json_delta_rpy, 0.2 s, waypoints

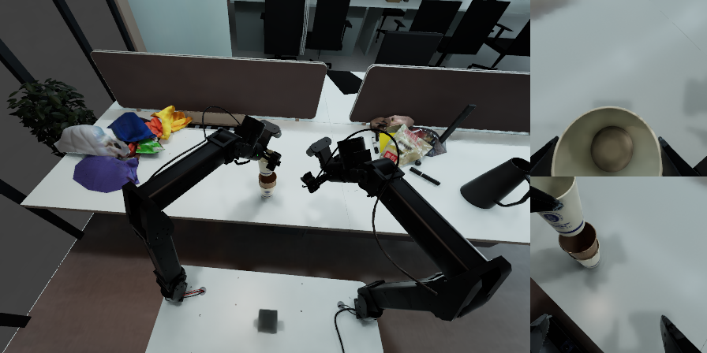R 340 -115 245, 53 46 -71, 65 -76 0, 87. L 412 45 237, 58 -38 -72, -55 -83 0, 73. Camera -118 20 782, 62 3 -78, 8 -100 2

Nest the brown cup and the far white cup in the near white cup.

{"right": {"position": {"x": 0.1, "y": -0.1, "z": 0.3}, "rotation": {"roll": -0.2, "pitch": 0.0, "yaw": 0.2}, "grip": 1.00}, "left": {"position": {"x": -3.3, "y": -6.8, "z": -16.4}, "rotation": {"roll": 0.1, "pitch": -0.1, "yaw": -1.1}, "grip": 0.79}}
